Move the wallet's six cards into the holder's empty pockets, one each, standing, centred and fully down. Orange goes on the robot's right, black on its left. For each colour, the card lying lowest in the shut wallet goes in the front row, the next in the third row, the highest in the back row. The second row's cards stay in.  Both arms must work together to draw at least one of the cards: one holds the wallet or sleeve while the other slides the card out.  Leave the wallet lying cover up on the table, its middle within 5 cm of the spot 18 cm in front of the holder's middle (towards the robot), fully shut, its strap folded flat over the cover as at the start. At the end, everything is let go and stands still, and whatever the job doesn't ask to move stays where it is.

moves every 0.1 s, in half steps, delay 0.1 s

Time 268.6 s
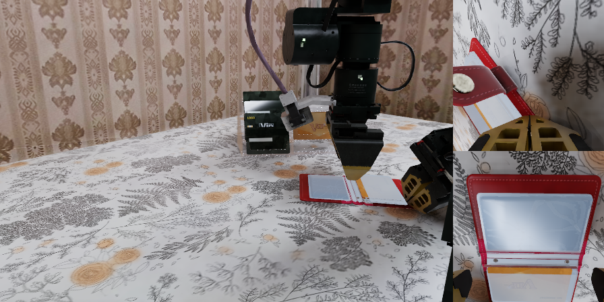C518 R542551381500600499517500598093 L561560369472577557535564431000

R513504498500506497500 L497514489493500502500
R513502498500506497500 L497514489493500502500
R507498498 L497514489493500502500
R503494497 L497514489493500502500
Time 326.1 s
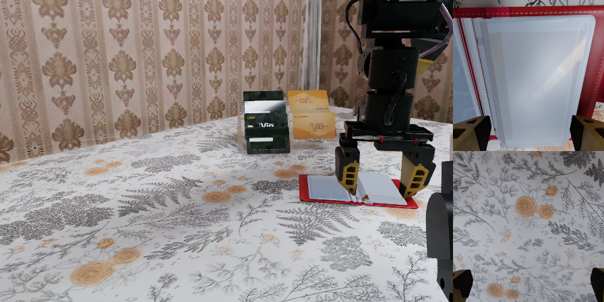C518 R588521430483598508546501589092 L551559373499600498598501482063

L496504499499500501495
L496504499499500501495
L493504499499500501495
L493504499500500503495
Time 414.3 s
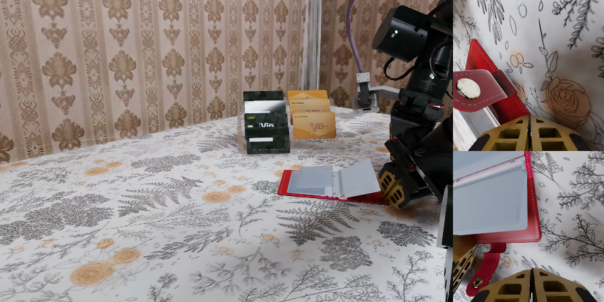C518 R565553391460588475537540584001 L554560372472577557533563430000

R454508482474504558500 L500514497
R450492486482502549500 L500514497
R447478492489500539500 L500514497
R450472498493498529500 L500514497
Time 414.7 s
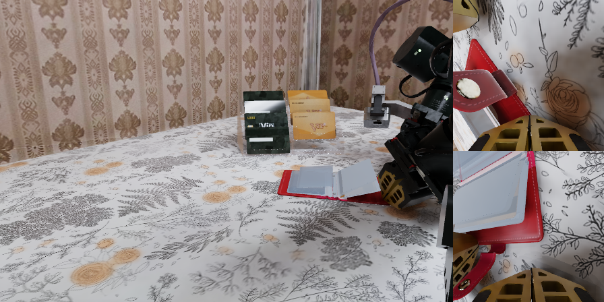C518 R565557388445577469532554578000 L554560372472577557533563430000

R463480499494498521500 L500514497
R473488497494498516500 L498514496494500500500
R476492499493498513500 L500514497
R482494499496498510500 L498514496494500500500
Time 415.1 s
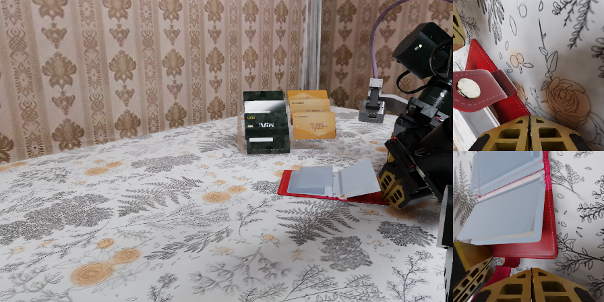C518 R562555388440573468529557577000 L554560372472577557533563430000

R486492501497498509500 L501514496493500499500
R490492499499498507500 L501514496493500499500
R493494499 L501514496493500499500
L498514496494500500500
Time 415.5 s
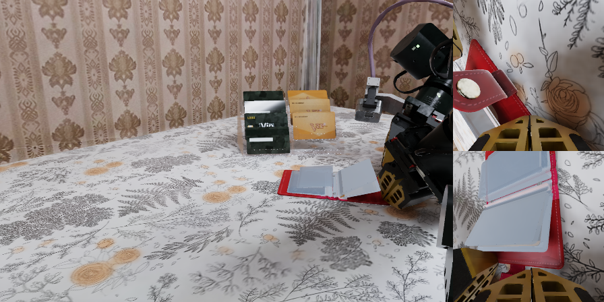C518 R560554388438570466526560576000 L554560372472577557533563430000

L500514497
L500514497494500500500
L501514496493500499500
R493504505 L501514496493500499500
R486506506 L501514496493500499500
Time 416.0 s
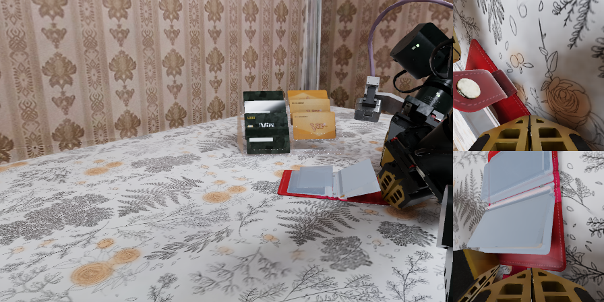C518 R560554388437570466525560576000 L554560372472577557533563430000

R476504508 L500514497493500499500
R465492511 L498514496494500500500
R458478510502500507500 L498514496494500500500
R461474510502500507500 L498514496494500500500
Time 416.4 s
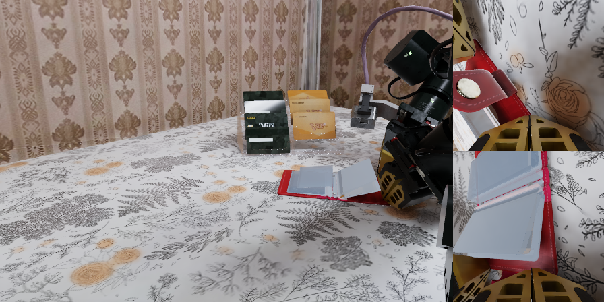C518 R558557389439571466527560575000 L554560372472577557533563430000

R465474508 L501514496493500499500
R466476510 L500514494493500499500
R461474513503498500500 L501514493493500499500
R457472514504496496500 L500514492493502499500
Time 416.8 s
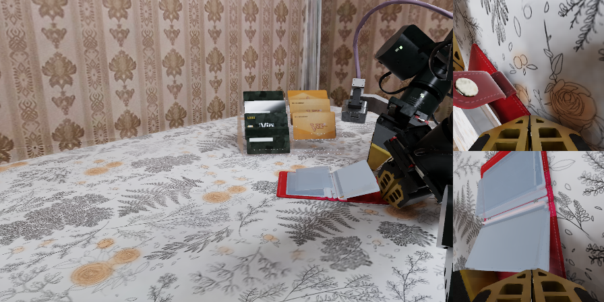C518 R554554390438570465526561575000 L554560372471577557533564431000

R455474516507490487500 L501514490493502499500
R461482516508484477500 L501514490493502499500
R465494514507480469500 L501514490493502499500
R469504512507478463500 L501514490493502499500
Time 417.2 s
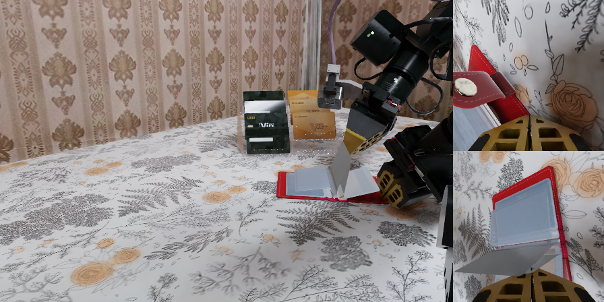C518 R545549392439571465526559576000 L554560373471577557533564431000

R475516512507476457500 L501514490493502499500
R479522511505476456500 L501514490493502499500
R488536510504480460500 L501514490493502499500
R496546507503482465500 L501514490493502499500
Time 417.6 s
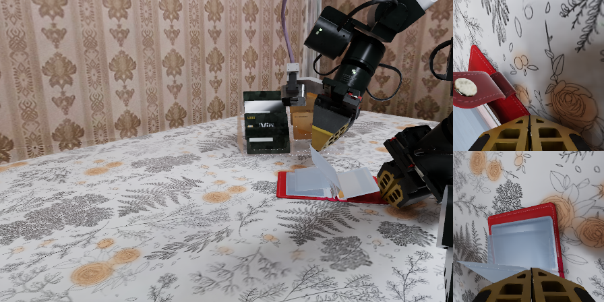C518 R532549396453580463527553581000 L554560373471577557533564431000

R510554504503486473500 L501514490493502499500
R514554502502490480500 L501514490493502499500
R518536501502492486500 L501514490493502499500
R513518501503494491500 L501514490493502499500
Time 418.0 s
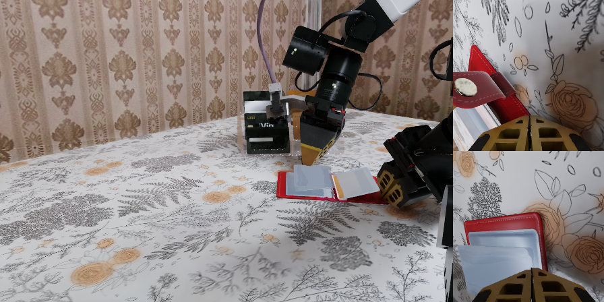C518 R531556397463584461528550582000 L554560373471577557533564431000

R516476501503494491500 L501514490493502499500
R521446498503496491500 L501514490493502499500
R524436489509494487514 L501514490493502499500
R525432482518494484514 L501514490493502499500
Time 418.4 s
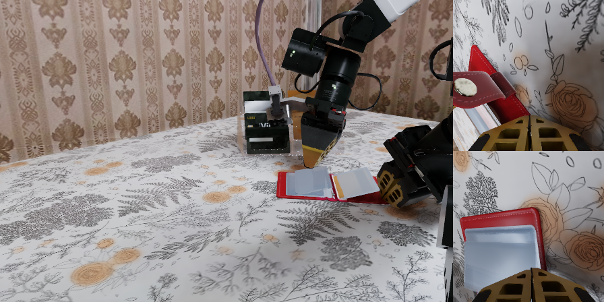C518 R532556396466586461529549582001 L554560373471577557533564431000

R522436477529494478533 L501514490493502499500
R523442469534492475522 L501514490493502499500
R528454466540494469534 L501514490493502499500
R537472472543496463523 L501514490493502499500
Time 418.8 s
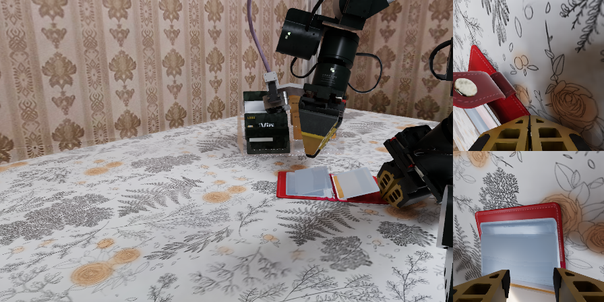C518 R531550393472590467529540587035 L554560373471577557533564431000

R546492480545500454534 L501514490493502499500
R550510484546500450523 L501514490493502499500
R558526488543502450527 L501514490493502499500
R563528493541502453515 L501514490493502499500
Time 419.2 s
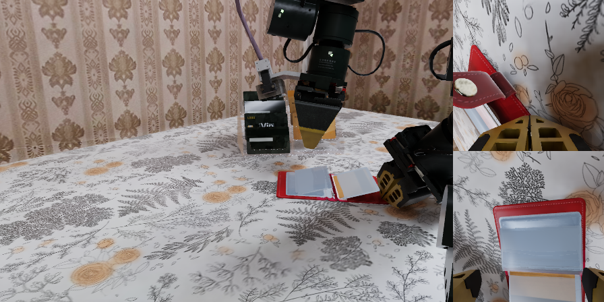C518 R530545386483597484528520594082 L554560373471577557533564431000

R562526503531504463508 L501514490493502499500
R554524512523504472500 L501514490493502499500
R547520517518504481500 L501514490493502499500
R546524515514502483500 L501514490493502499500
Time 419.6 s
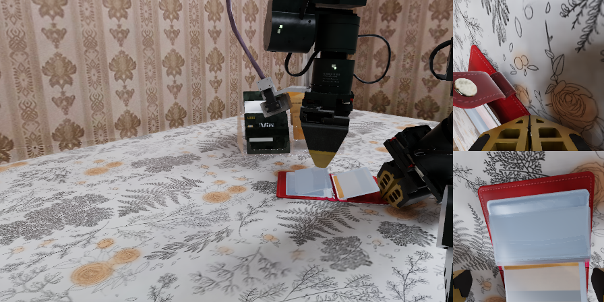C518 R533549383494600494529507595093 L554560373471577557533564431000

R544526514512502484500 L501514490493502499500
R534516510510500490500 L501514490493502499500
R527510509511500494500 L501514490493502499500
R523504508510500495500 L501514490493502499500
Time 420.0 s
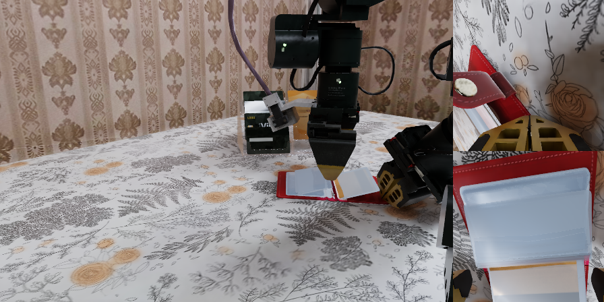C518 R537554384500600495530505595093 L554560373471577557533564431000

R517494508510500495500 L501514490493502499500
R516486506508500497500 L501514490493502499500
R516484506510500495500 L501514490493502499500
R516484506510500495500 L501514490493502499500
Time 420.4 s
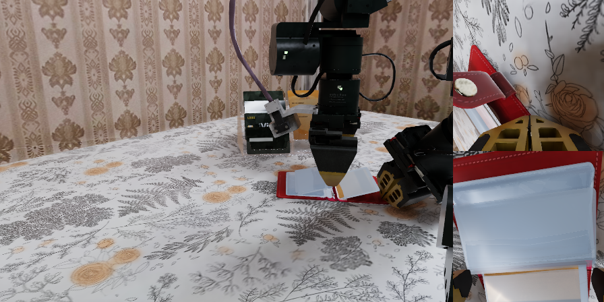C518 R538555384500600496530504595093 L554560373471577557533564431000

R517484508510500495500 L501514490493502499500
R517484505507500495500 L501514490493502499500
R517486502507500495500 L501514490493502499500
R514486502 L501514490493502499500
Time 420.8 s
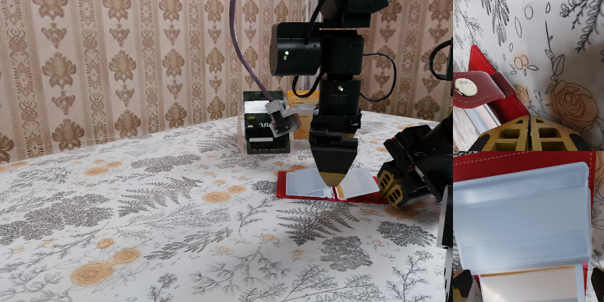C518 R539555385501600498531501595093 L554560373471577557533564431000

R510486501 L501514490493502499500
R504488501 L501514490493502499500
R501492501 L501514490493502499500
L501514490493502499500
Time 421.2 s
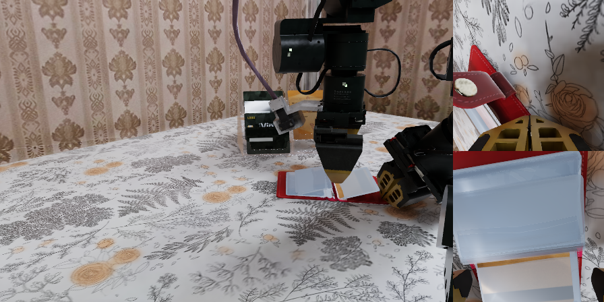C518 R540554385502600500531499595093 L554560373471577557533564431000

L501514490493502499500
L501514490493502499500
L501514490493502499500
R496510496497492500500 L501514490493502499500
R494516492497486500500 L501514490493502499500
R493518490497484500500 L501514490493502499500
R491522489497482500500 L501514490493502499500
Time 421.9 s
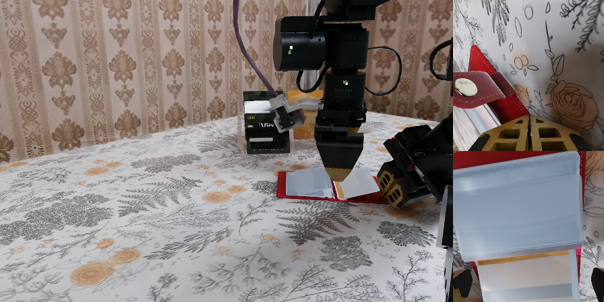C518 R540553385502600500530499596093 L554560373471577557533564431000

R490528488497480500500 L501514490493502499500
R488530486497480500500 L501514490493502499500
R487536488497482500500 L501514490493502499500
R488540489497486500500 L501514490493502499500
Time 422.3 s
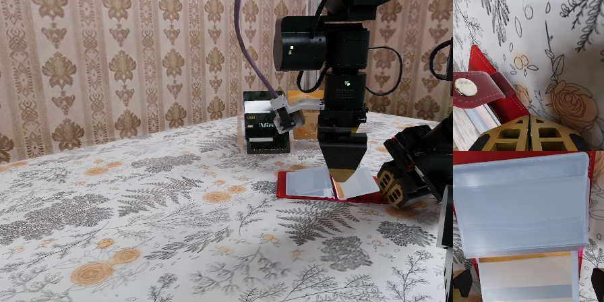C518 R540553384502600500524499597093 L554560373471577557533564431000

R488540492499490499500 L501514490493502499500
R491540492499492499500 L501514490493502499500
R494540492499492499500 L501514490493502499500
R493540493500492497500 L501514490493502499500
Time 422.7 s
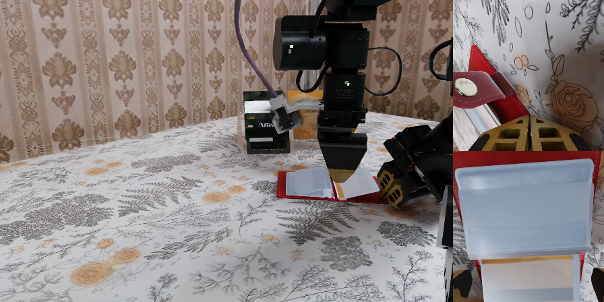C518 R539553384500600500523500597093 L554560373471577557533564431000

R494538495498492496500 L501514490493502499500
R494536495498492496500 L501514490493502499500
R494534495500494497500 L501514490493502499500
R494524495 L501514490493502499500
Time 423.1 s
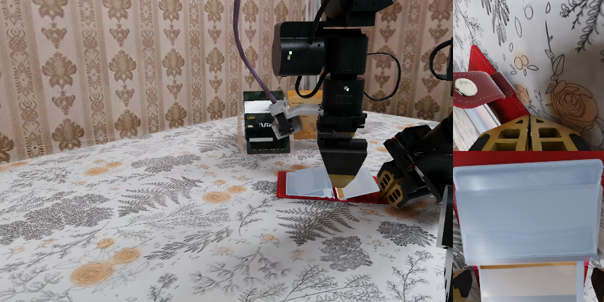C518 R539556384501600500521499598093 L554560373471577557533564431000

R496510496 L501514490493502499500
R497502497 L501514490493502499500
L501514490493502499500
L501514490493502499500
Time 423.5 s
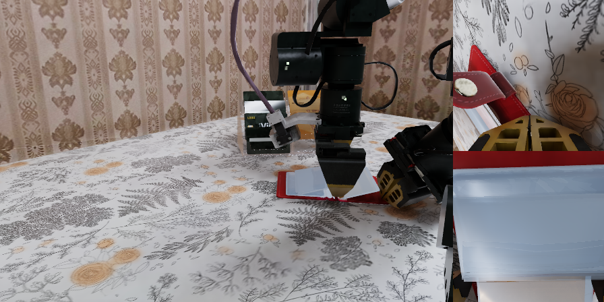C518 R538558383501600500519499598093 L554560373471577557533564431000

L501514490493502499500
L501514490493502499500
R501502501 L501514490493502499500
R500504500 L501514490493502499500
R500506500 L501514490493502499500
R500508500 L501514490493502499500
R500510500 L501514490493502499500
R501510501 L501514490493502499500
R501510501 L501514490493502499500
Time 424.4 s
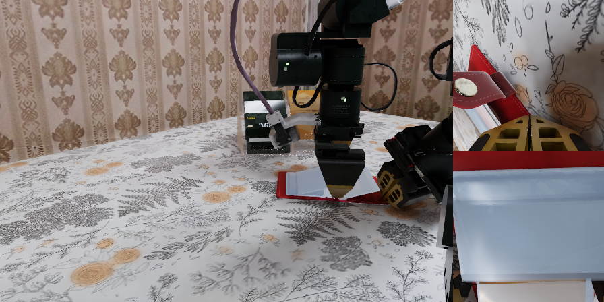C518 R538559383501600500519499598093 L554560373471577557533564431000

R501510501 L501514490493502499500
R501508501 L501514490493502499500
R501508501 L501514490493502499500
R501508501 L501514490493502499500
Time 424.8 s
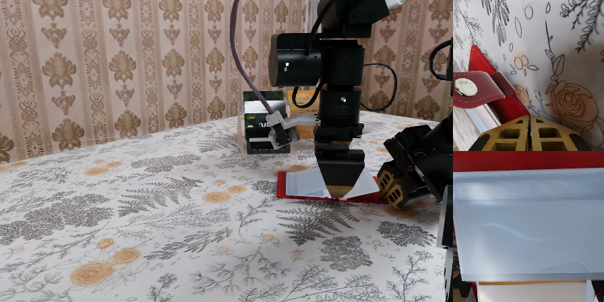C518 R538559383501600500519499598093 L554560373471577557533564431000

R501508501 L501514490493502499500
R501506501 L501514490493502499500
R501506501 L501514490493502499500
L501514490493502499500
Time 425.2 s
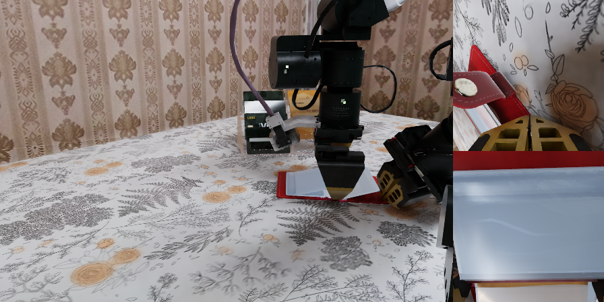C518 R538559383501600500519499598093 L554560373471577557533564431000

L501514490493502499500
L501514490493502499500
L501514490493502499500
L501514490493502499500
R501504501 L501514490493502499500
R501506501 L501514490493502499500
R501506501 L501514490493502499500
R503506500 L501514490493502499500
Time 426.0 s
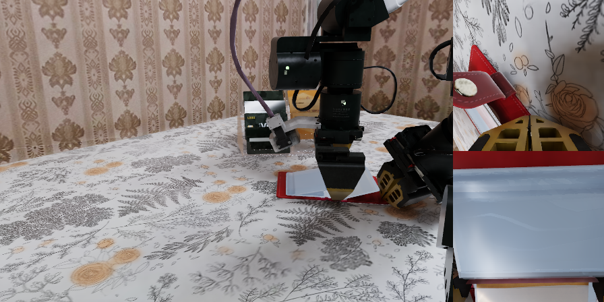C518 R538560383501600500519499598093 L554560373471577557533564431000

R503506500 L501514490493502499500
R503506500 L501514490493502499500
R504506501 L501514490493502499500
R504506501 L501514490493502499500
R503506500 L501514490493502499500
R503504500 L501514490493502499500
R503504500 L501514490493502499500
R504504501499500499495 L501514490493502499500
R503504500499500499495 L501514490493502499500
R503506500499500499495 L501514490493502499500
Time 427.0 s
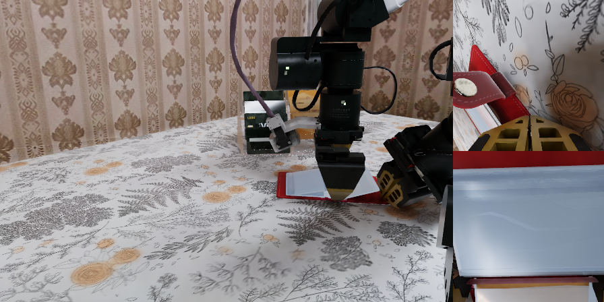C518 R538560383501600500519499598093 L554560373471577557533564431000

R504504501 L501514490493502499500
R504504501 L501514490493502499500
R504504501 L501514490493502499500
R504504501501500499495 L501514490493502499500
R504504501501500499495 L501514490493502499500
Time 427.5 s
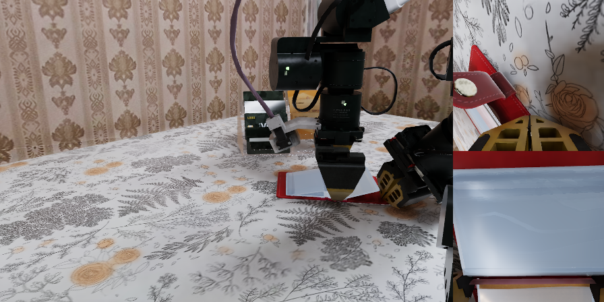C518 R538560382501600499519500598087 L554560373471577557533564431000

R506504503501500499495 L501514490493502499500
R504504504 L501514490493502499500
R506504505 L501514490493502499500
R506504505 L501514490493502499500
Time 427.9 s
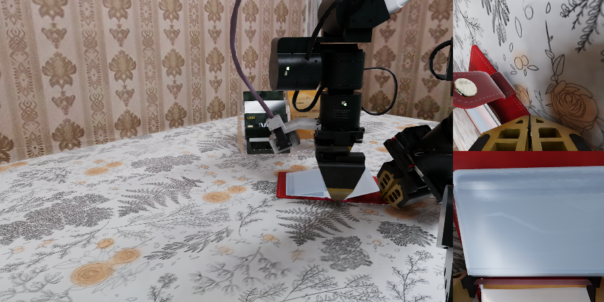C518 R538560382501600498518501598082 L554560373471577557533564431000

R506504505 L501514490493502499500
R506504505 L501514490493502499500
R506504505 L501514490493502499500
R506504505 L501514490493502499500
R506502505 L501514490493502499500
R506502505 L501514490493502499500
R505504507 L501514490493502499500
R505504507 L501514490493502499500
R505502507 L501514490493502499500
R503498503 L501514490493502499500
R501494499 L501514490493502499500
R500494500503500491507 L501514490493502499500
R499492504501500484507 L501514490493502499500
R499492507498500479510 L501514490493502499500
R500490506496500477506 L501514490493502499500
R501494501497500483500 L501514490493502499500
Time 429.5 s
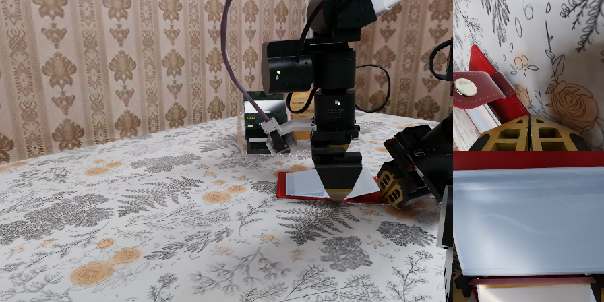C518 R538560383509600500519499598091 L554560373471577557533564431000

R501498499497500492500 L501514490493502499500
R500500500 L501514490493502499500
R496504499 L501514490493502499500
R496504499 L501514490493502499500
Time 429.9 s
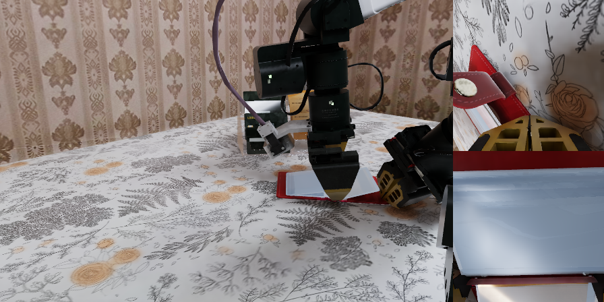C518 R538560383513599499519499598093 L554560373471577557533564431000

R496504499 L501514490493502499500
R496504499 L501514490493502499500
R496504499 L501514490493502499500
R496502499 L501514490493502499500
R496502499 L501514490493502499500
R496502499 L501514490493502499500
R496502499 L501514490493502499500
R496502499 L501506490493502499500
R496502499 L501500490493502499500
R496502499 L498496490493502499500
R496502499 L497490492493502499500
R496502499 L494486492493502499500
R496502499 L490482493493500499500
R496502499 L488478495494500500500
R496502499 L486476495
R496502499 L483472495
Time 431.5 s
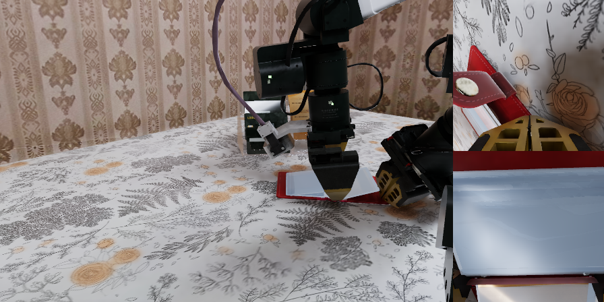C518 R538560383513599498519499598093 L554560373473578556534562429000

R496502499 L479470497
R496502499 L479472497
R496502499 L481474496
L481474496500496506500
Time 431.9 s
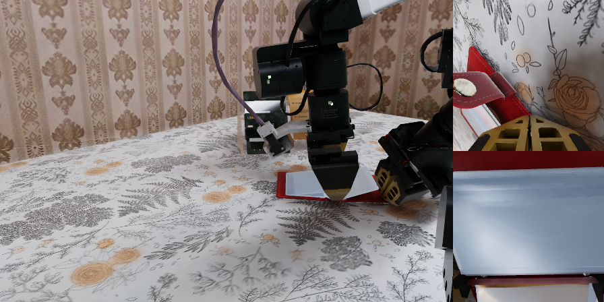C518 R538560383513599498519499598093 L554559373476580555534560428000

L481474496500496506500
L481474496500496506500
L481474496502496507500
L483478498502496507500
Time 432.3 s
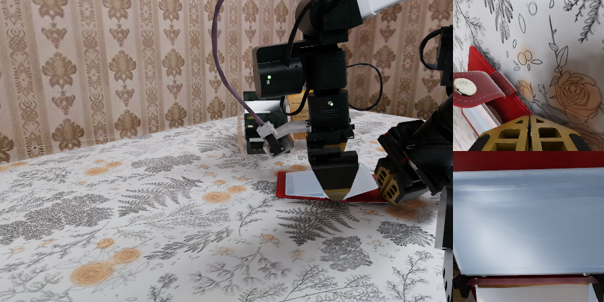C518 R538560383513599498519499598093 L553558372476580555534560427000

L487486499500496506500
L493492502
L500492506
L505492507
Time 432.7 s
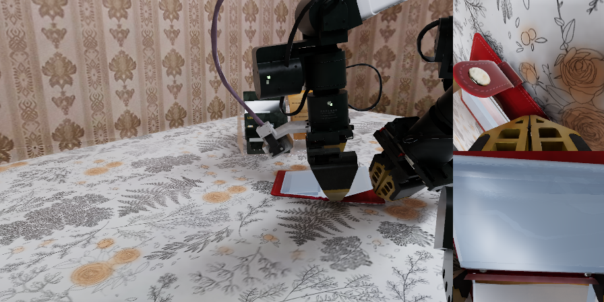C518 R538560383513599498519499598093 L551557371473581553533559427000

L506494508
L507494507
L507494507
L506496505
L506496505
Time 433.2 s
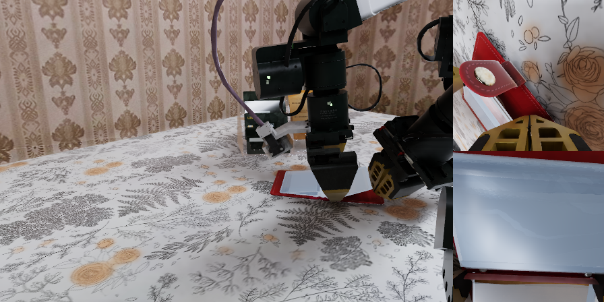C518 R538560383513599498519499598093 L550557371472580553533560427000

L506498505
L507498504
L506498503
L504498504
L504500504
L504500504
L504500504
L503500503
hold
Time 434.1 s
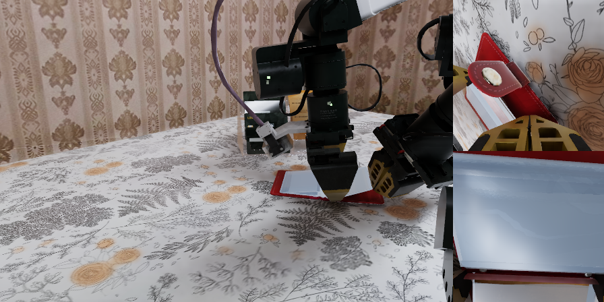C518 R538560383513599498519499598093 L550556372472579554533561428000

hold
hold
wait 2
L503500500500488500514
L503498503500474500508
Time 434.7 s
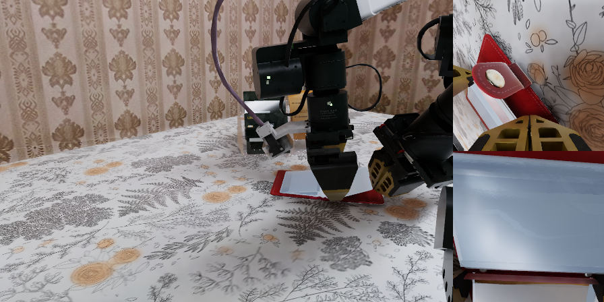C518 R538560383513599498519499598093 L550556372472579554533561428000

R501496499 L503498503499462501510
R501492499 L494510492493454507500
R500492500500504497500 L482522475488450510510
R497492503498510496500 L475522468486450512507
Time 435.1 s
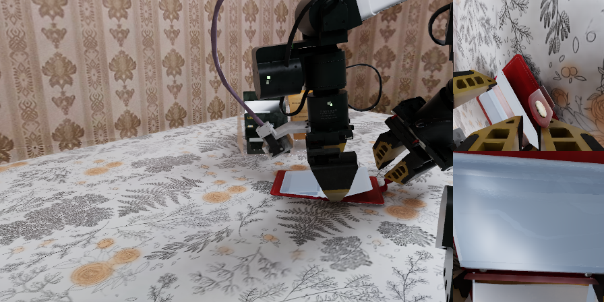C518 R538560383513599498519499598093 L554552377470577556545563437012

R496492502498516493500 L472522468488452513508
R494490503497520494500 L472522471488456513505
R494492503497518497500 L469526474489470515500
R496494504499514499500 L468528476489480515500
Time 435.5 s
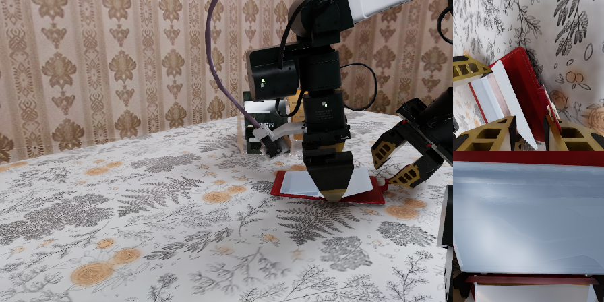C518 R538560383516599497521499598093 L555552377459579546558562447023

R497496503500510500500 L468528476489488515500
R499498504500508500500 L472526477489492515500
R499500504500508500500 L475524477489496515500
R499500504500508500500 L475522477488496516500
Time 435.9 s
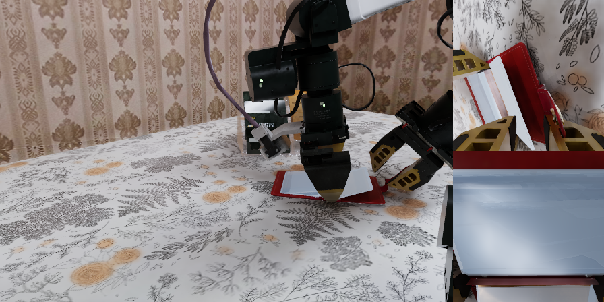C518 R537560383517599497524499597093 L554553377457579544562562451023

R499500504500508500500 L475522477488496516500
R499500504500508500500 L475522477488496516500
R499500504500508500500 L475522477488496516500
R497500503500508500500 L479518478489498512500
R499500504500508500500 L484512482492498509500
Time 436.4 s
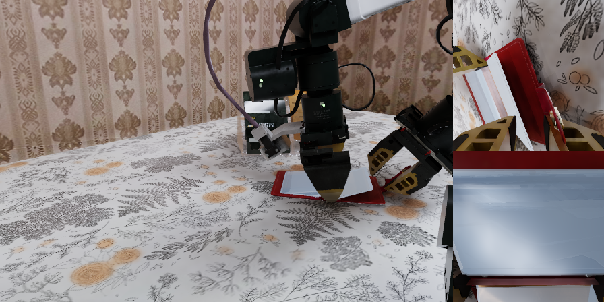C518 R537560383517599497524499597093 L553555377454578543561563451023

R497500503 L488506486495500506500
L491506489494500503500
L494508489
L495508490
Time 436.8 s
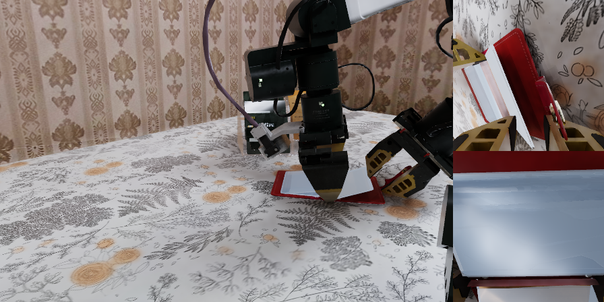C518 R537560383517599496526499597093 L552555376452577541559564450023

L497506494
L499504499
hold
hold
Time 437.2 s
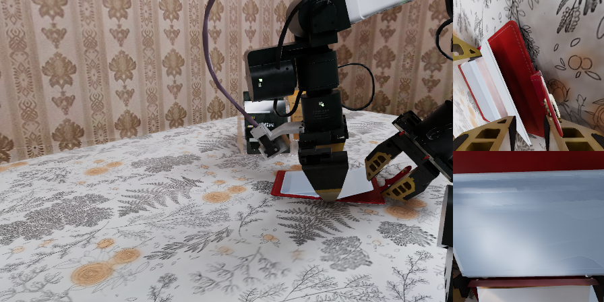C518 R537560383517599496526499596093 L551556374451577540559563449023

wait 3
L496500502
L489502503
L485502505
L485500508
L491494513
L495490517507504495500
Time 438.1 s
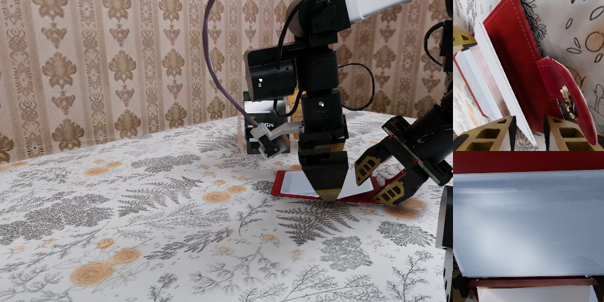C518 R537560383517599496526499596093 L546557373448578536558563448023

L501484517508504494493
L503478514508504494493
L503472514508502494493
L503468517510502493500
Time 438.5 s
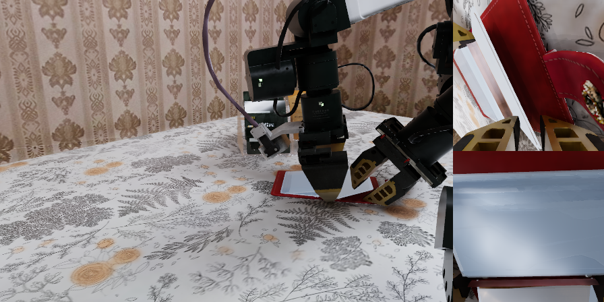C518 R537560383517599496527499596093 L545558373448578536557562446017

L501462517510502493495
L501462517510502493500
L503466517510502493500
L506470517510502493500
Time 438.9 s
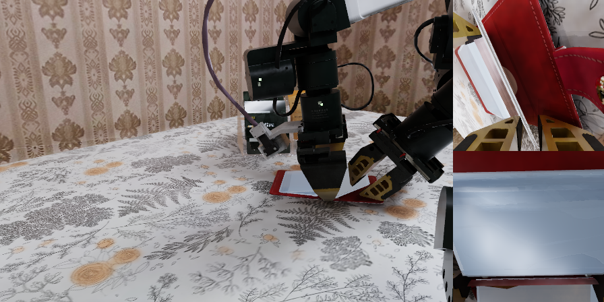C518 R537560383516599496528499596093 L544556373448578536557563447013

L509472517510502493500
L511472518510502493500
L511472518511502491500
L511472518511502491500
L511474518510502493500
